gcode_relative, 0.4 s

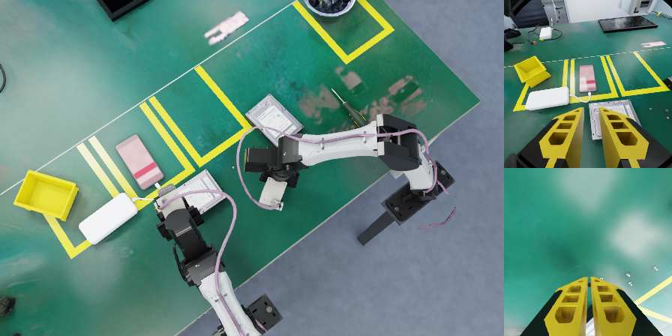R 264 0 39, 9 6 -99, 79 61 10, 4. L 345 273 174, 85 -9 -52, -11 -99 0, 20. Camera -20 297 1413, 24 -18 -95, -60 -80 0

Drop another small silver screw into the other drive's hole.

T1 G91 G1 X3.0 Y-8.9 Z11.7 A8.4 B-2.4 C-12.5 S0.0
T2 G91 G1 X0.0 Y0.0 Z0.0 A0.0 B0.0 C0.0 S20.4
